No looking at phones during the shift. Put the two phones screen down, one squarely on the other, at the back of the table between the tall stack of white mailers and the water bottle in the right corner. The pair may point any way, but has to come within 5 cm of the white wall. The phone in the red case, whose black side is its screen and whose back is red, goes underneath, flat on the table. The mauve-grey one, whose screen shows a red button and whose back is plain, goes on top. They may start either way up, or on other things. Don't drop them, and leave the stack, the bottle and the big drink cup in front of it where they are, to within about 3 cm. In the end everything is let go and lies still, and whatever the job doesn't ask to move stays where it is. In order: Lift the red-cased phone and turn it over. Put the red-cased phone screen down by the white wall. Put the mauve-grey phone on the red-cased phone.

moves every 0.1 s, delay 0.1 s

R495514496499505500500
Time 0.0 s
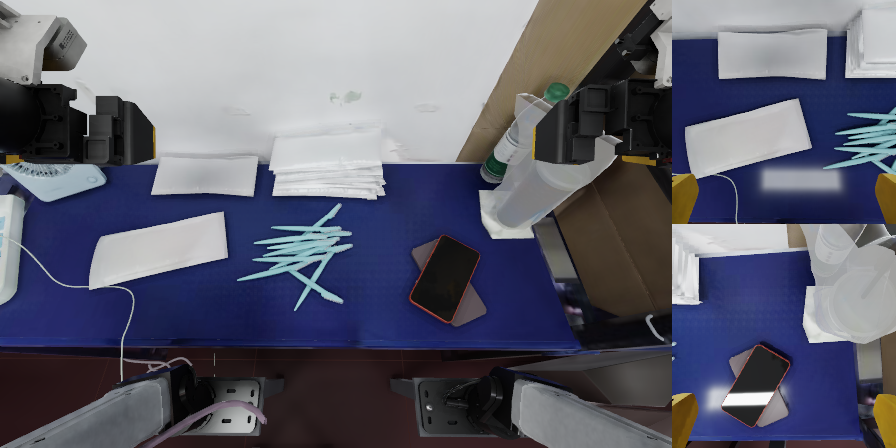C563 R571564308500590544600503495094 L433563309501588547600499498094

R489527492498509500500
R487532489498513500500
R488530487499516500500
R490530488499518500500
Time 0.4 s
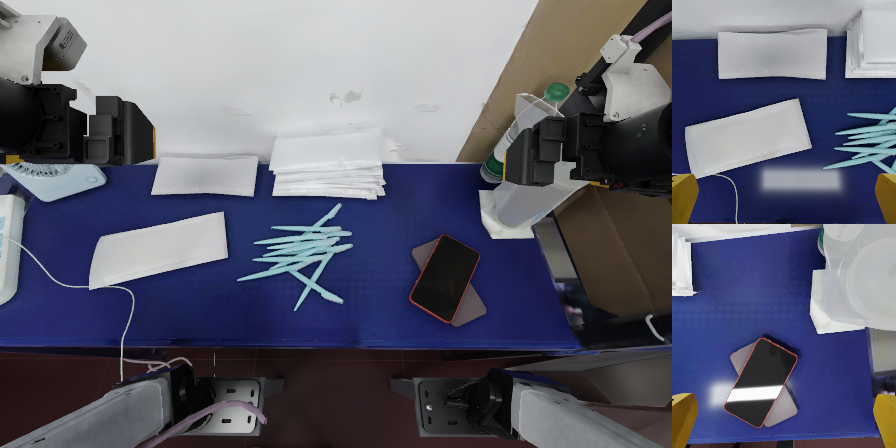C563 R566575305502592540599503488094 L433563309501588547600499498094

R491530488499519500500
R491531489499519500500
R490532488499520500500
R491530489500520500500
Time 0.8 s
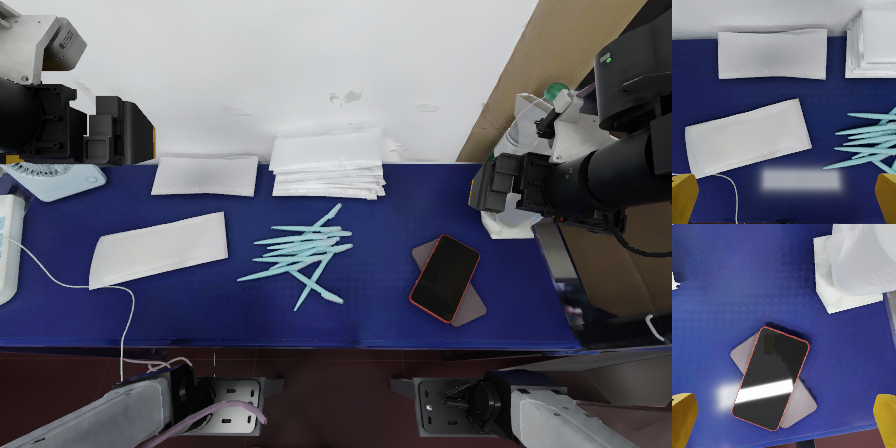C563 R561587301507593535597502474094 L433563309501588547600499498094

R492531490500520499500
R492532491500520499500
R493530492501518499500
R494531492501518499500
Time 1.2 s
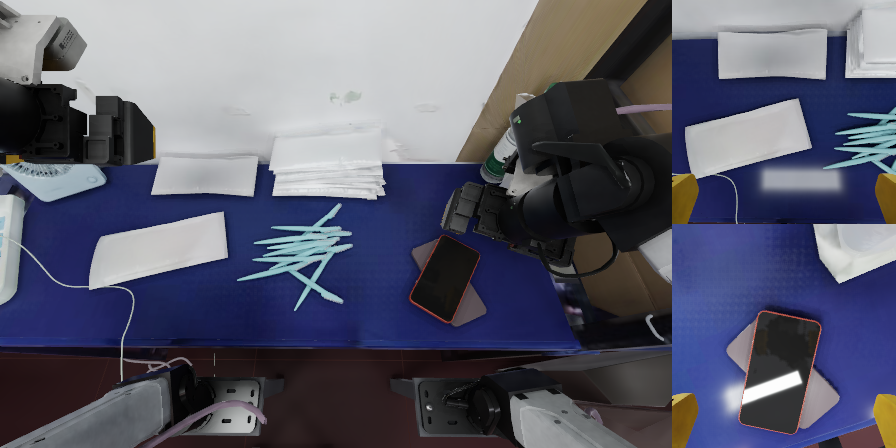C563 R556600298513595529592500461094 L433563309501588547600499498094

R494530493501517499500
R495528493501516500500
R498519497502512500500
R500517499502509499500
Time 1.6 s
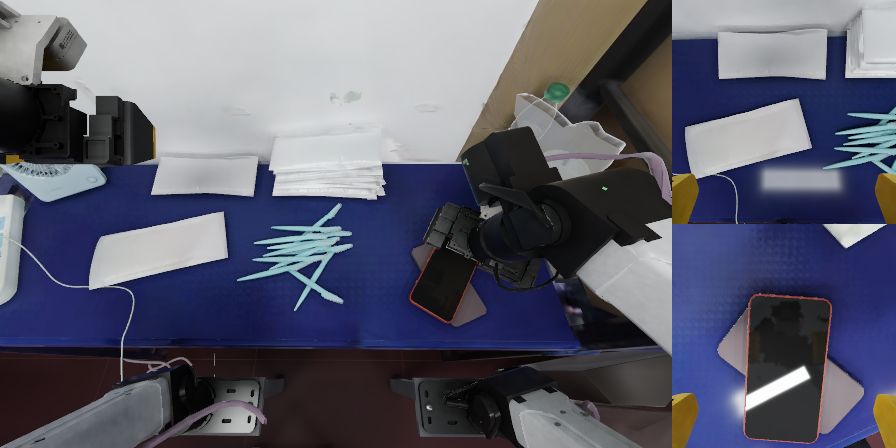C563 R554610295516595526586500449094 L433563309501588547600499498094

R501516501502506499500
R501516499501505498500
R501514499500504498500
R501511500501503498500
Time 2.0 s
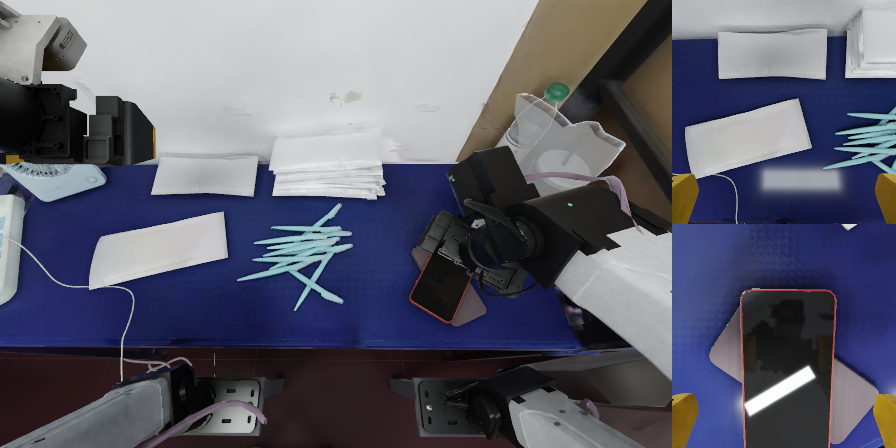C563 R553615294517595526584500446094 L433563309501588547600499498094

R502509501501503499500
R502509501501503499500
R501509501
R501509501
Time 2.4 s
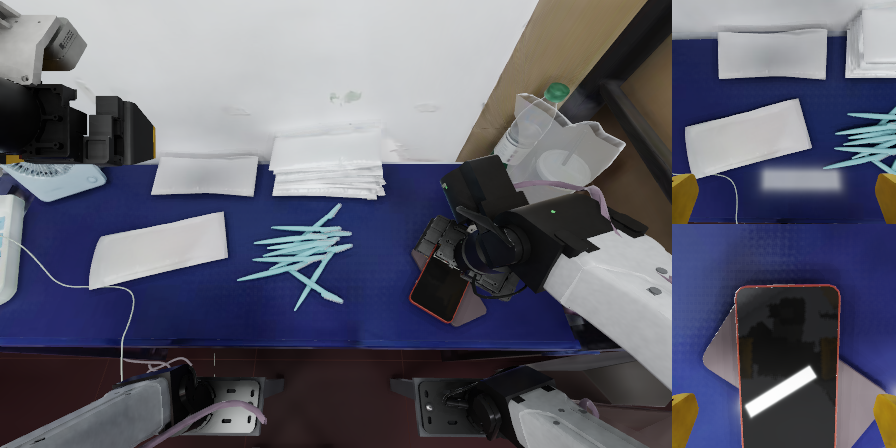C563 R553618294518595526583500444094 L433563309501588547600499498094

R501506501
R502503501
R502501501
R502500501
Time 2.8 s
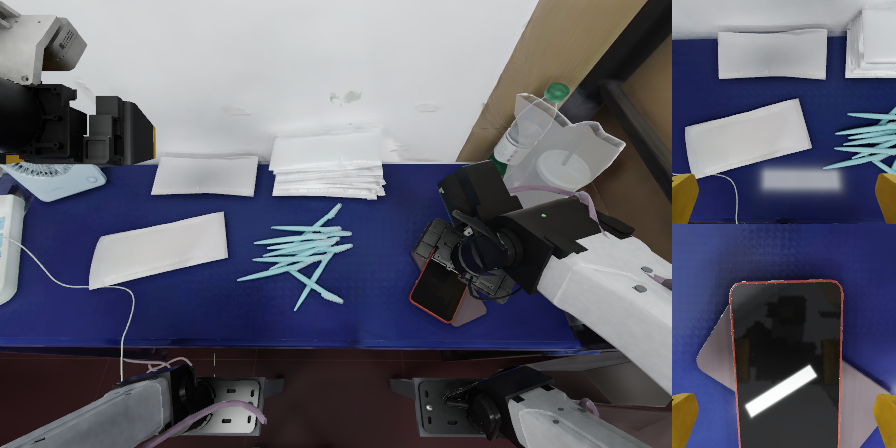C563 R553620294518595525583500444094 L433563309501588547600499498094

R501500502
R501500502
R501500502
R502500502
R502499502
R502500501
hold
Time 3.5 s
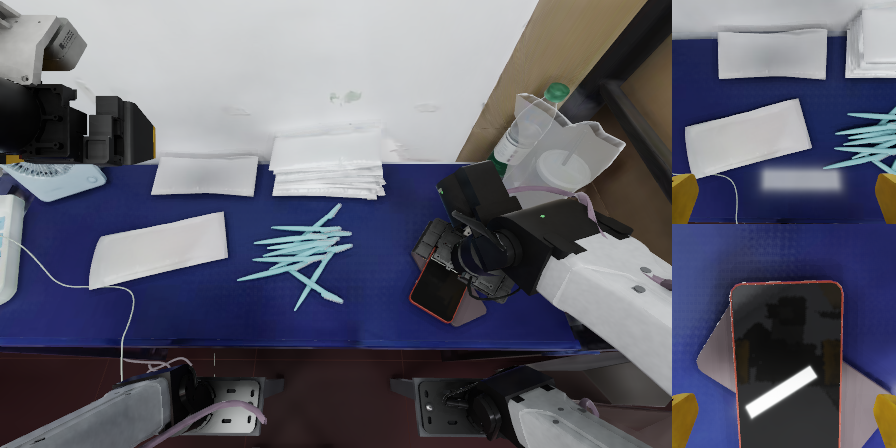C563 R553620294518595526583500444094 L433563309501588547600499498094

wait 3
R501509500
R500517500
R500521497499499499500
R500514497
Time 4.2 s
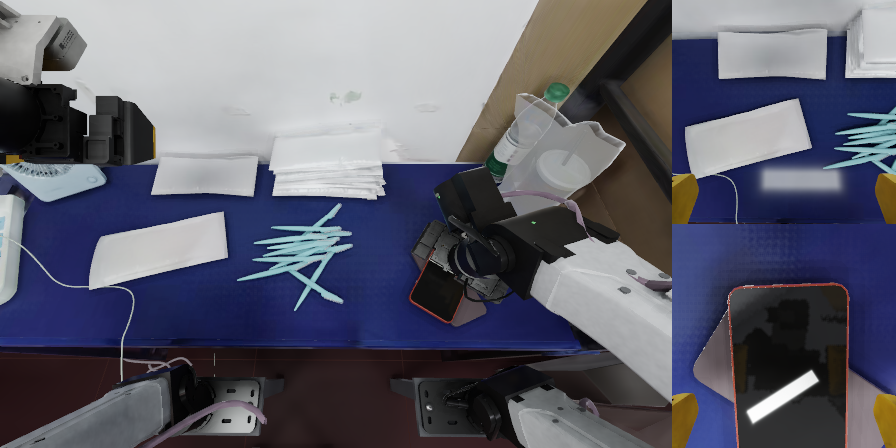C563 R553624295519594527582500443094 L433563309501588547600499498094

R500511498
R500510500
R500511499
R501510498
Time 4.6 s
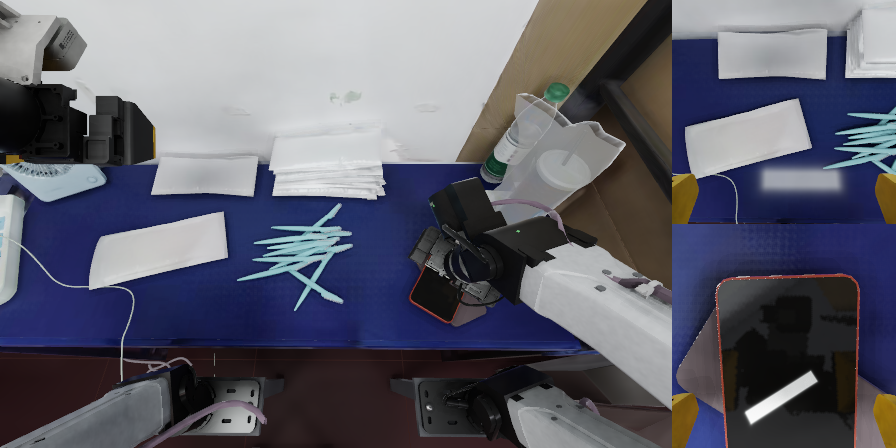C563 R553628294519594527583500444094 L433563309501588547600499498094

R500509499
R500509499
R500509498499498500500
R500506498
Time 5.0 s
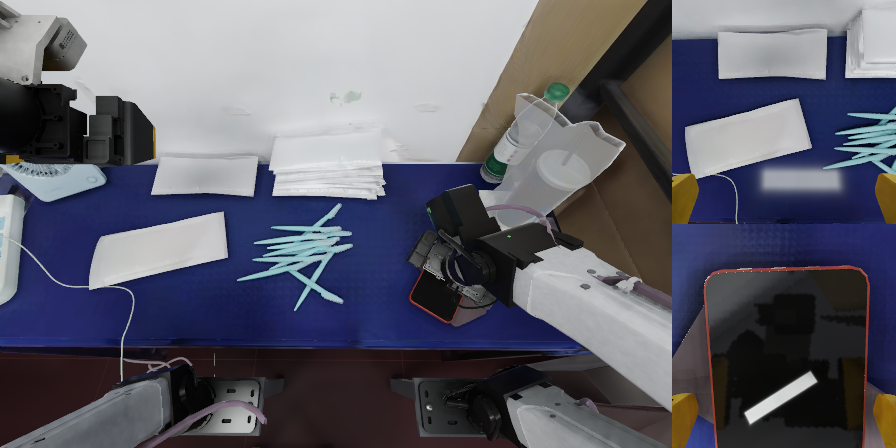C563 R553631294519594527583500444094 L433563309501588547600499498094

R500503499
hold
hold
hold
R500501500499499500477
